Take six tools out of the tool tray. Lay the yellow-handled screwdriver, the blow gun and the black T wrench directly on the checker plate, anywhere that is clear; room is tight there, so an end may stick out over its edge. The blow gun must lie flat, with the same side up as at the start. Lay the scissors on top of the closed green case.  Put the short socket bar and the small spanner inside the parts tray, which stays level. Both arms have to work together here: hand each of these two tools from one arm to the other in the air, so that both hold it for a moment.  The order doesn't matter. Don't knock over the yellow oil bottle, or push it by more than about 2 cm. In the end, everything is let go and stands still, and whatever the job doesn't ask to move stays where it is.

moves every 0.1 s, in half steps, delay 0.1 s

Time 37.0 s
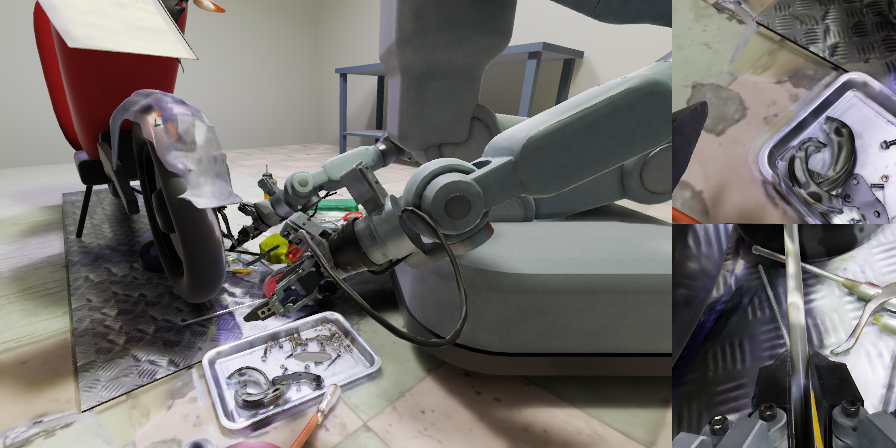C519 R419603484426567510529517594011e553526512 L469567358421557520525501597102e610483344

R472552462493484502490e448498516
R478540470497484503490
R482536481497488503490
R488528489499494501490
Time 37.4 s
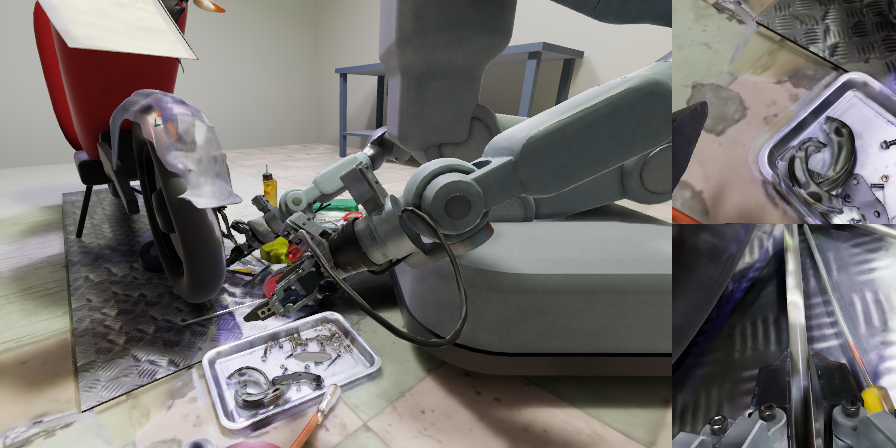C519 R414615476425566498517522596011e544526513 L469567358421557520525501597102e610483344

R494524495
R499516499e485498508
R504512504e489496512
R506508508
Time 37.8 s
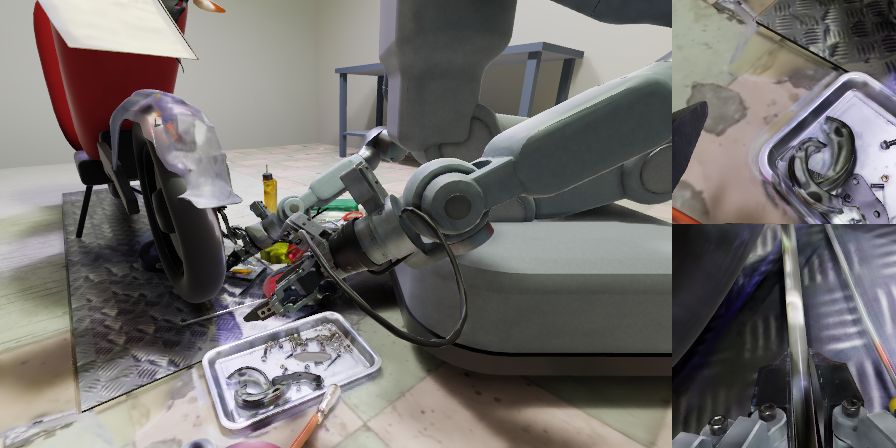C519 R412617474424565497516523596011e541526512 L469567358421557520525501597102e610483344

R506506508
R505506510
R505506510
R503506508
R503506508
R505506507500500500514
R505506507500500500512
R505504507501502499510
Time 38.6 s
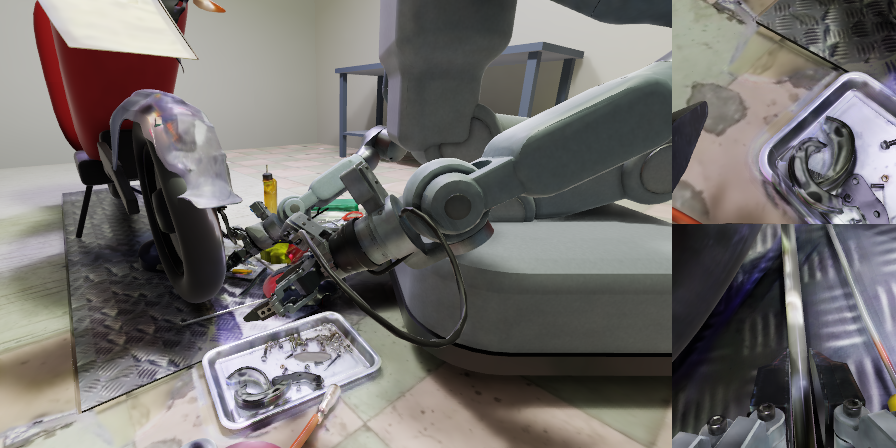C519 R413617475424565497516523596016e541526513 L469567358421557520525501597102e610483344

R497496497
R497496495
R497496495
R497496495
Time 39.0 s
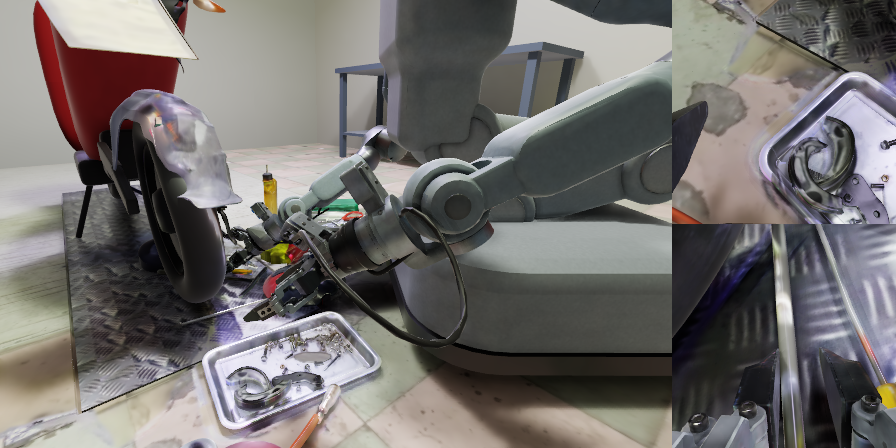C519 R413618476425566498517522596022e543526515 L469567358421557520525501597102e610483344

R507472501
R519448506
R549434538500502500500
R575432564501504496500
R593438582502504494506
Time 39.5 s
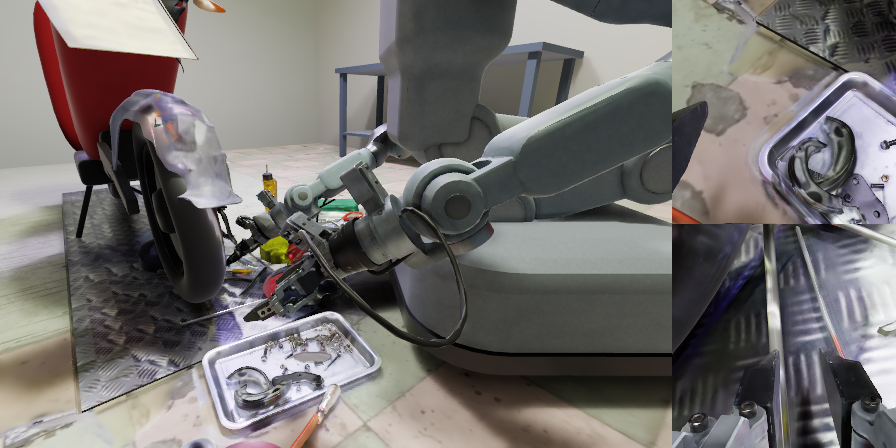C519 R420609481426567500519521596022e550523521 L469567358421557520525501597102e610483344

R594438587502504494506
R599446593502506494500
R599450596502506494500
R602460599504504493500
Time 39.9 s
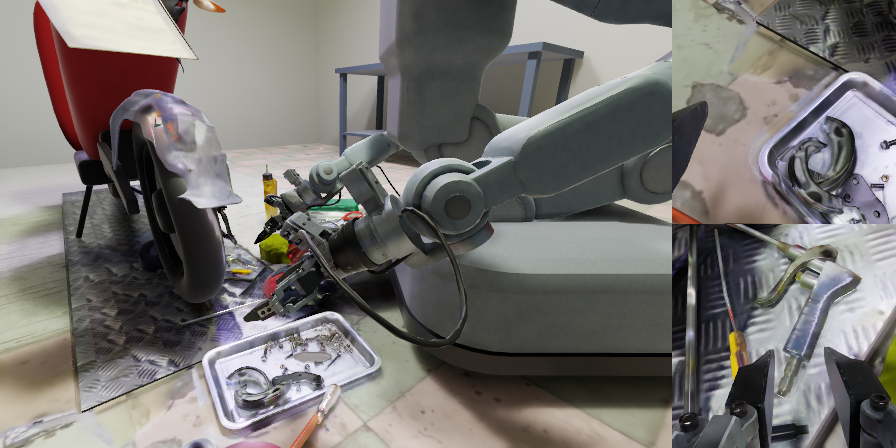C519 R443598503430571505524518595027e570511538 L469567358421557520525501597102e610483344

R601466603505504494500
R600476605504504493500e577414552
R601484606504504493500e572412545
R600492613505506491500
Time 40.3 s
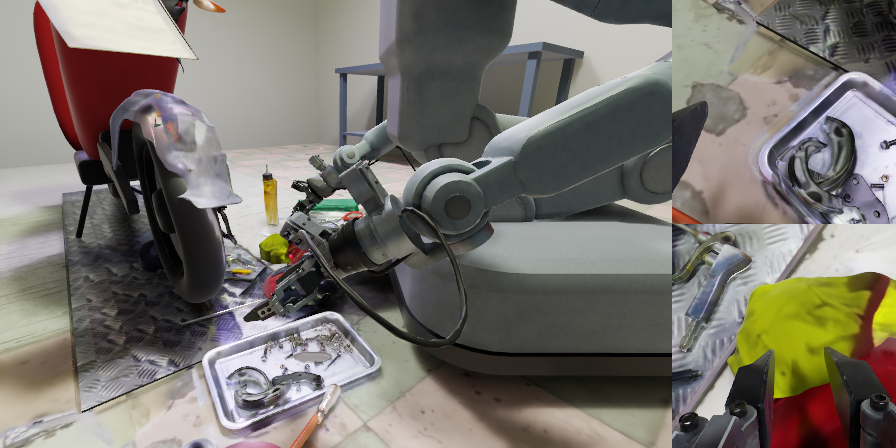C519 R463594524434575509528514595027e584494551 L469567358421557520525501597102e610483344

R600498613505506491500
R599504612505504491500
R599512615506504490500
R599520618506506490500
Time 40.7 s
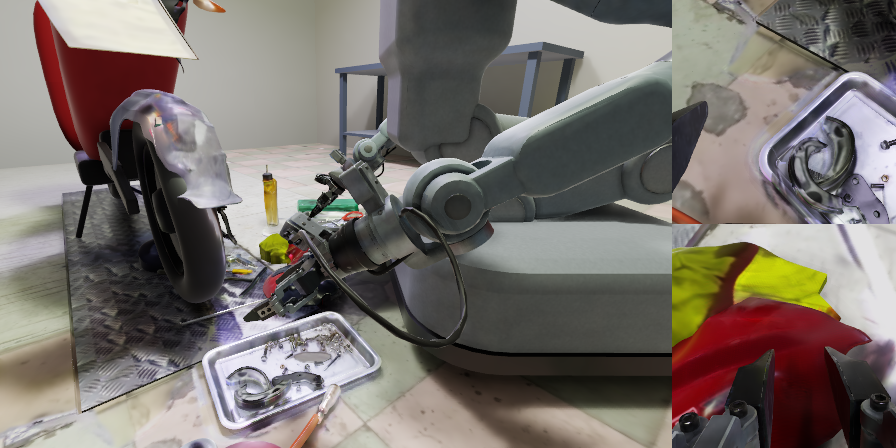C519 R482594547439578513532509594027e593477558 L469567358421557520525501597102e610483344

R599524618506506490500e530444505
R598530619506504490500e527456500
R596532620505506491500
R584534607505506491500
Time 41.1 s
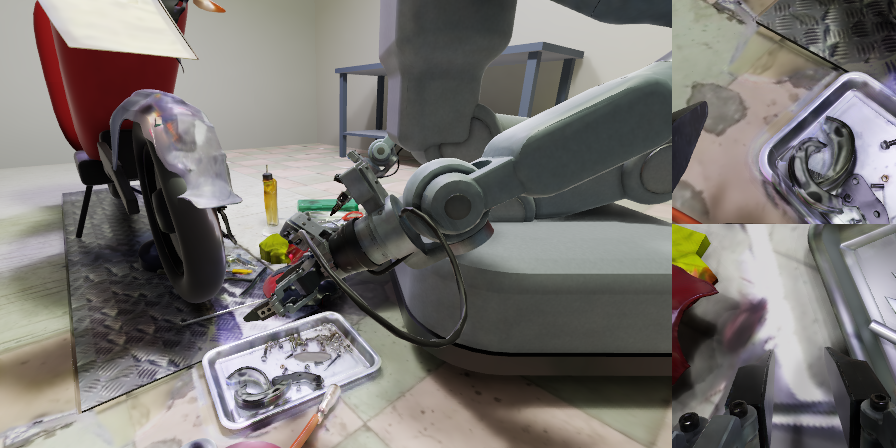C519 R498599567444581517535505593027e597468559 L469567358421557520525501597102e610483344

R571536595505504491500
R531536565504502496500
R502536542
R489520512
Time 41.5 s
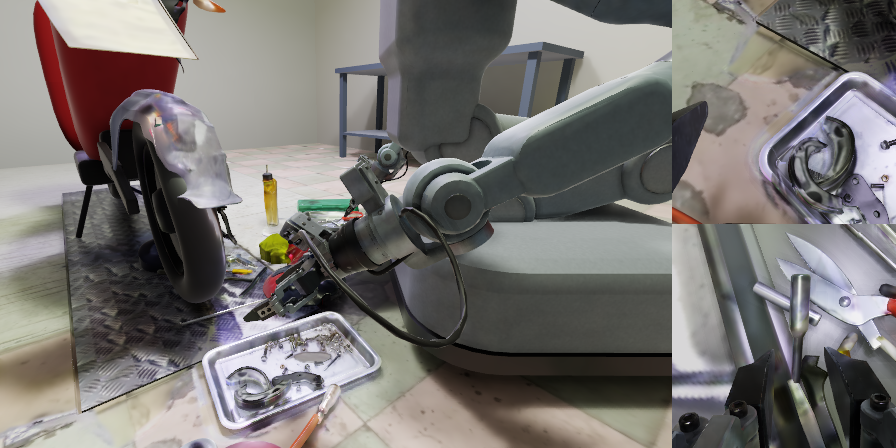C519 R510606583448583521538501592027e597467560 L469567358421557520525501597102e610483344

R497508503
hold
hold
hold
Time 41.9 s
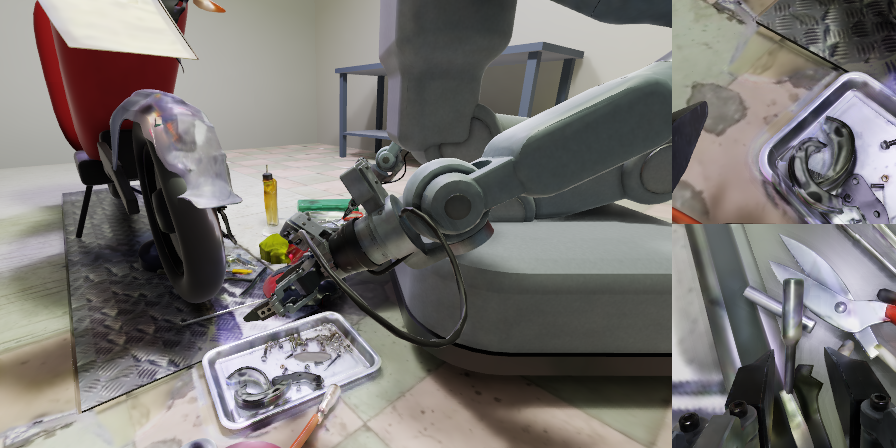C519 R509608584448583521538501593027e596472558 L469567358421557520525501597102e610483344

R498500496
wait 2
R493512499503506508500
R487526499508514515500
R487540502506514514500
R478542507505510512500
R475534516503506505500
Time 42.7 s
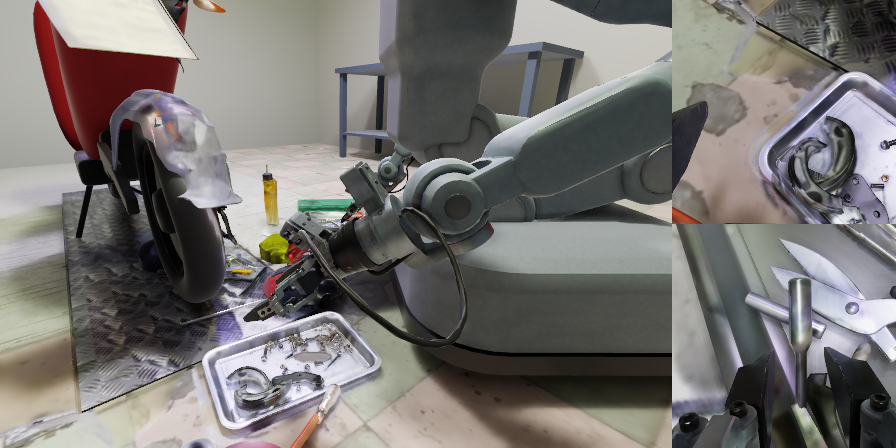C519 R505614584441576529545501589027e597480553 L469567358421557520525501597102e610483344

R481530512
R488516511500500500472
R499506504500500500472
R504502501501500499483
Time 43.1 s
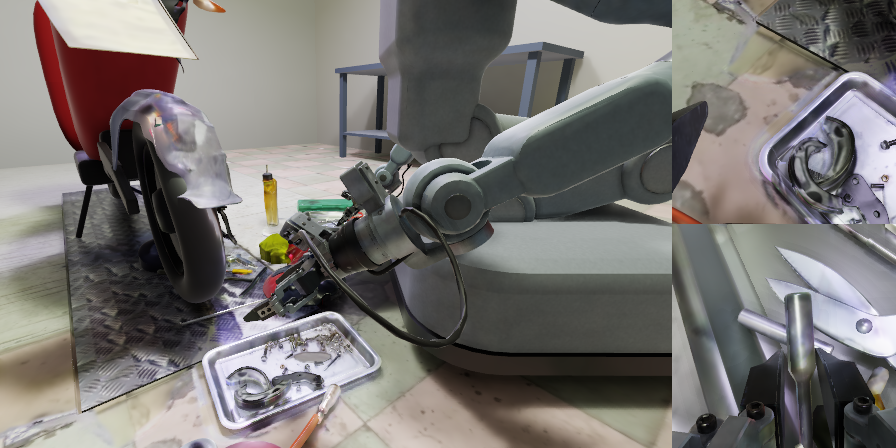C519 R502618586441575529546501589016e594485552 L469567358421557520525501597102e610483344

R504502501501500499486
R504502501500500500486
R504502501500500500486
R504502501
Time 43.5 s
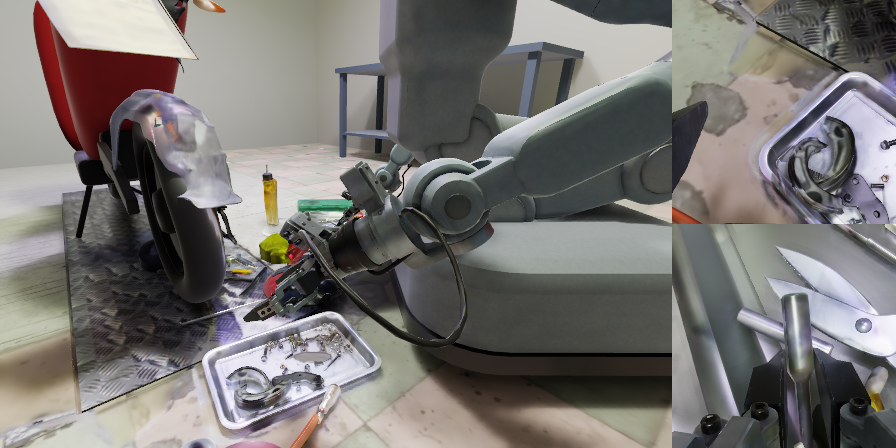C519 R502618586441575529545501589015e594485552 L469567358421557520525501597102e610483344

hold
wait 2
R503484500 L502502518503502497460
R501466499 L502502537505502491460
R486446480496494502490 L503500569511504488460
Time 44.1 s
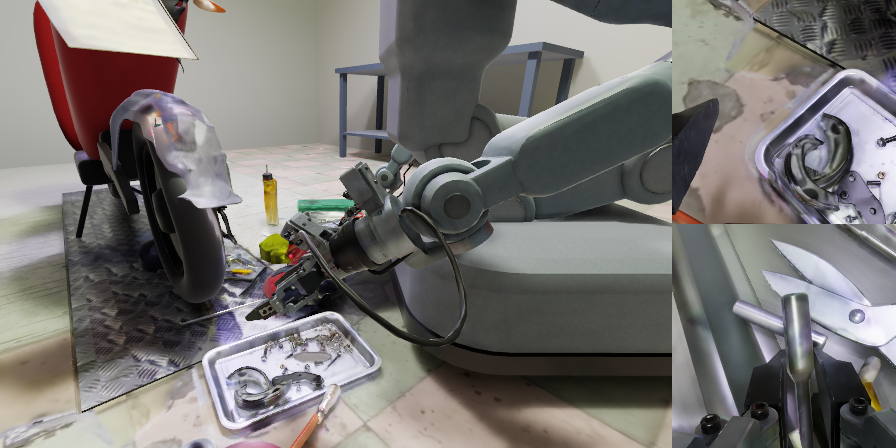C519 R504617586442576530546500589015e595484552 L470568360422559521526499597083e610483344

R474436460490490505490 L499496588515508486462
R469442427482484505490 L503500602517508483474
R466450403478478504490 L502498606517508483486
R461452390475476504490 L502498612522506485500
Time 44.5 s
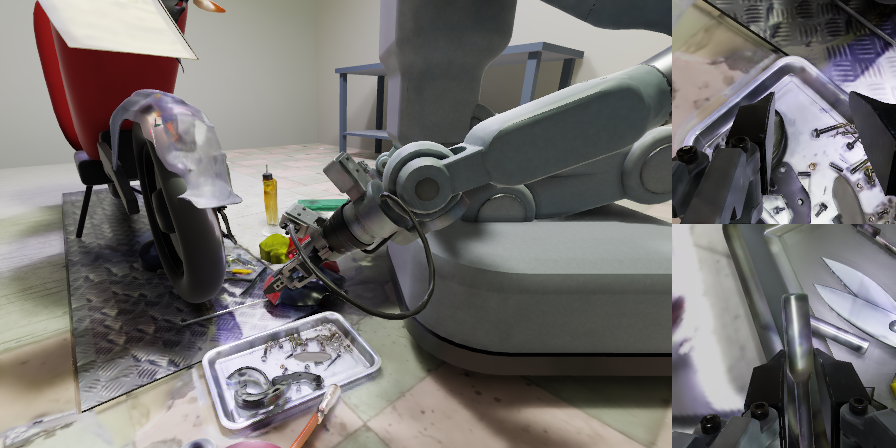C519 R501607575439577518539509592015e598475556 L472569377431566530529486595037e608486344

R459454386472476504490 L501498610523504483500
R459458383472476504490e498484509 L504500610525504484500
R461460385472476504490e498494506 L502496609525504487500e467534498
R461460385471478506490 L505500606526504486500e466530493
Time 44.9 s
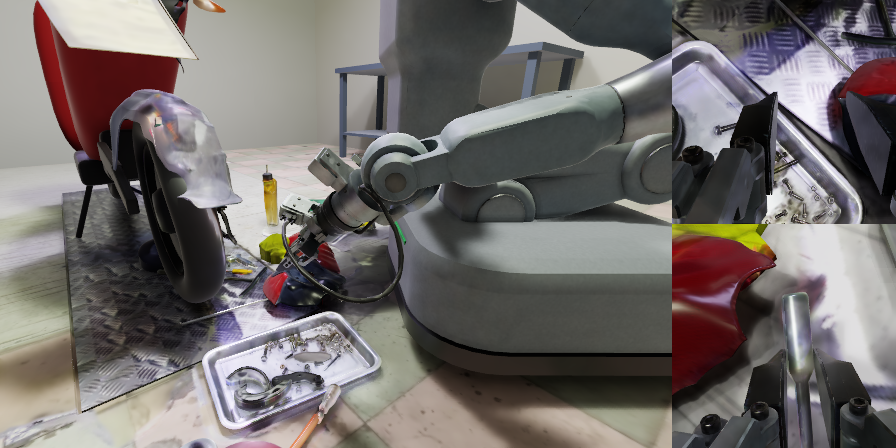C519 R495600552438578492523528593015e597469559 L473570399440567543528467590035e603494347

R461460385471478506490 L505502606526504486500
R459462381471478506490 L505504603528502487500
R459462381469480505490 L506506604529500488500e469534510
R459462381469480505490 L505506603529500488500e466528502
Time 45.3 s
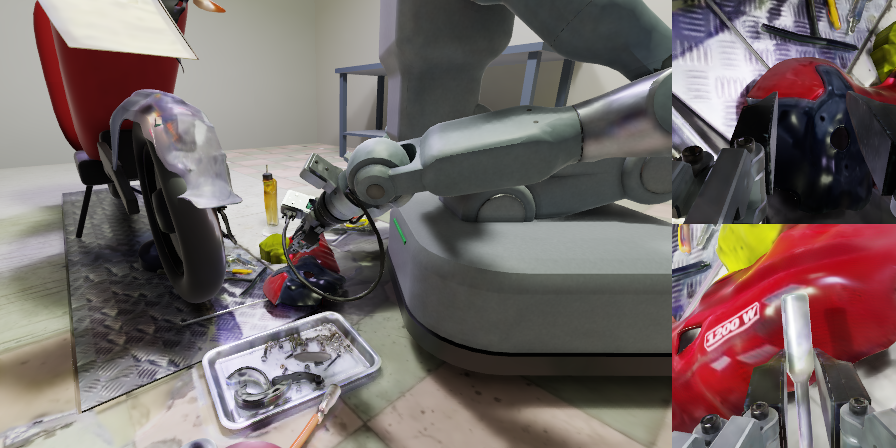C519 R489593526439571464508551586015e593471561 L474569423447561559524444580035e597502350

R459462381469480507490 L507508603528502490500
R459462381468480506490 L506508602529498491500
R462464383469480505490 L507508603531496493500e477530525
R461464385469482505490e475560480 L506510602531496493500e473528519
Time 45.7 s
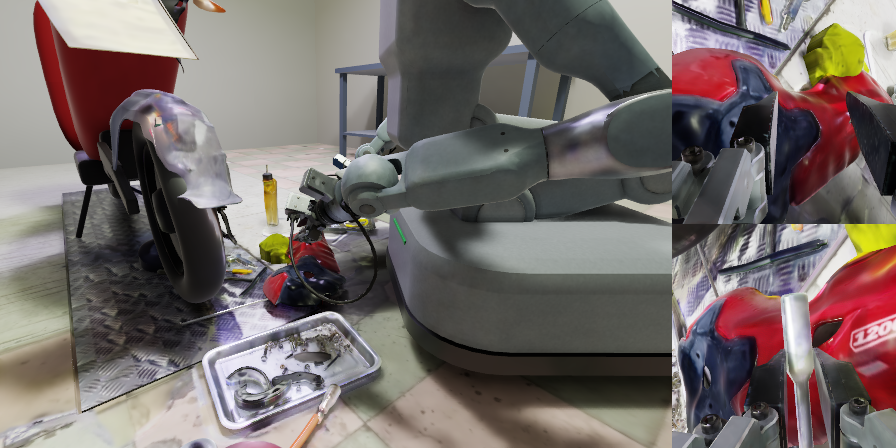C519 R482586502445559441495568573015e587479561 L475570444450550570519427566035e593508355

R462466383468484506490e474568472 L509514599528498493500
R461468393471486506490 L502514591525498496500
R465470404473486503490 L496514580521498497500
R472476427479490503490 L488518556511498497500e465524515
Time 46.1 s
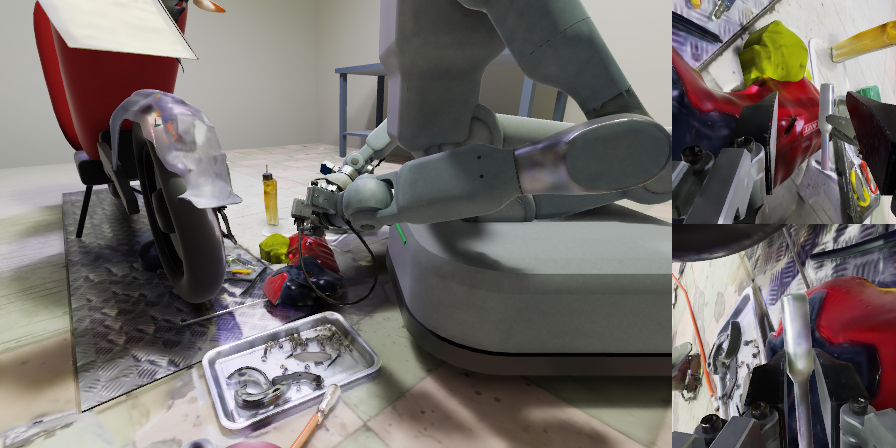C519 R477581479451543424487582555015e582490557 L475572462450538578516416552035e588513360

R479482449486494504490 L485518541e462520501
R489490477493496502490 L490510520
R493492493 L498504509
R494496500
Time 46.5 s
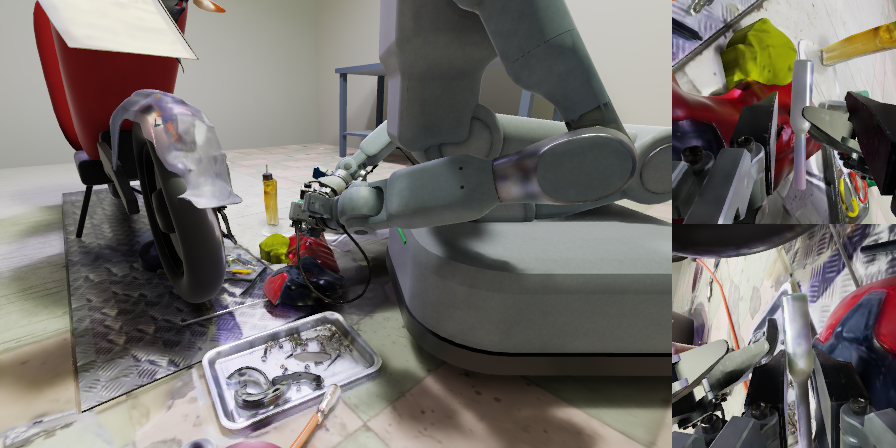C519 R474579473453538420485585550015e578495554 L473574467450538578515415551035e584516362

R496494499
R496494499
R497494500
R497496500
hold
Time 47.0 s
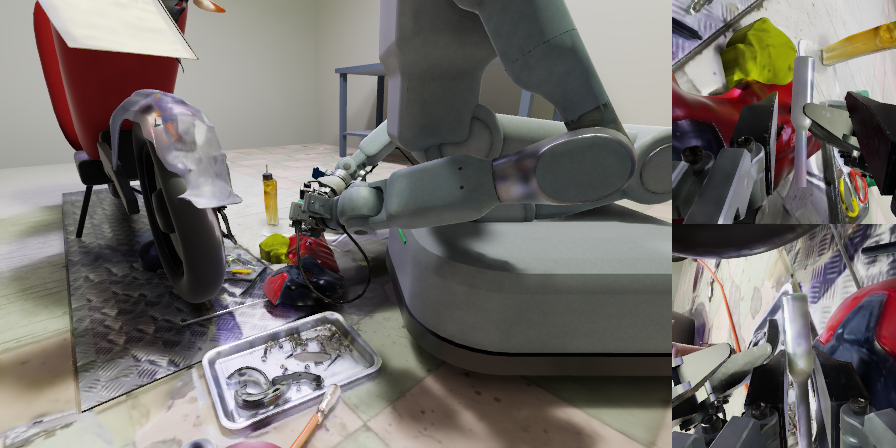C519 R474579473453538420484586549015e578495554 L473574467450538578515415551035e583517362

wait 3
L491506508499506504500
L483512517499510507500
L477516523498510506500
L480520528497506503500e453518498
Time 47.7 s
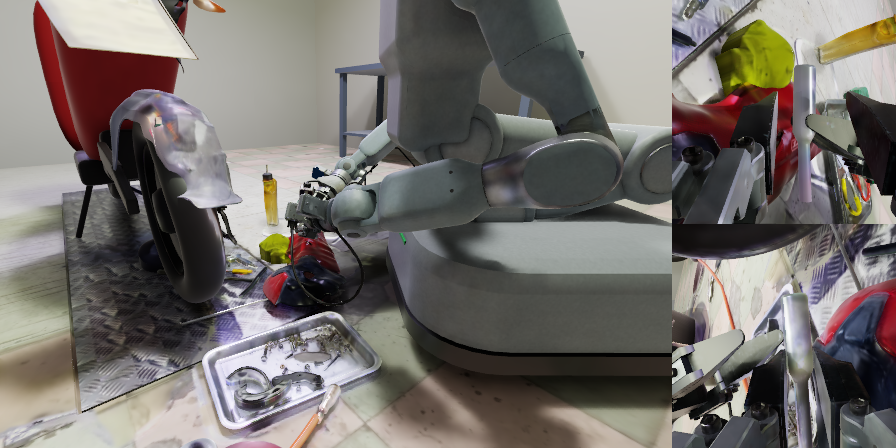C519 R474579473453537420484586549015e578495555 L471575469452536580520416550035e579518362

L483512528e462514498
L491512519
L496508507500502500465
L500504503500500500465
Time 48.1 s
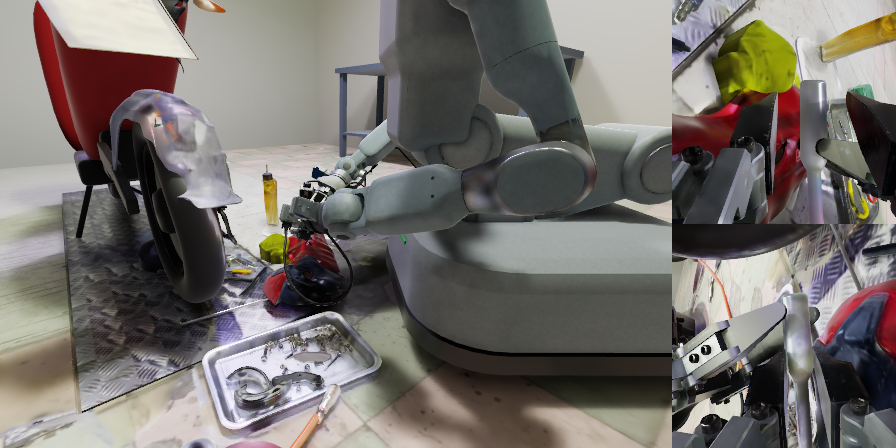C519 R474579473453537420484585549015e578495555 L468578474453536581522416550024e573521363

L500502500500500500477
L500500500500500500487
L503502500500500500487
L503502500500500500487
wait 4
R500500500500500500528
R500500500500500500528
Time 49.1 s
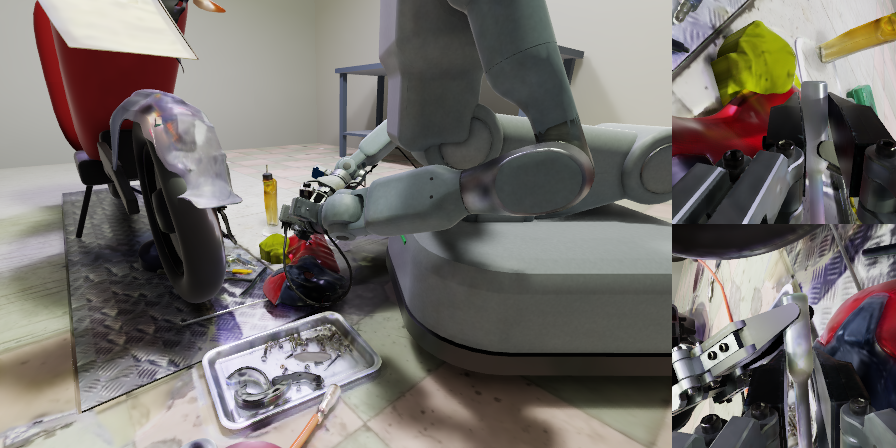C519 R474579473453537420484585549018e578495555 L468578474453536581522416550014e573521363

R500500500500500500523
R500498500499500501507
hold
hold
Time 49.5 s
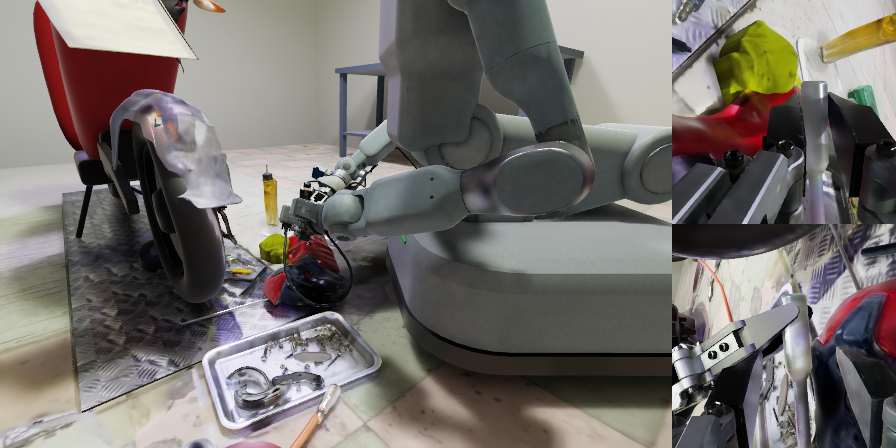C519 R474579473453537420484585549041e578494555 L467578474453536580521416550014e573521363

hold
R513492522501500499500
R527486545
R539498586514500496500 L506498476496498499490
R550516612524498492500 L511496451491494498490e519480463
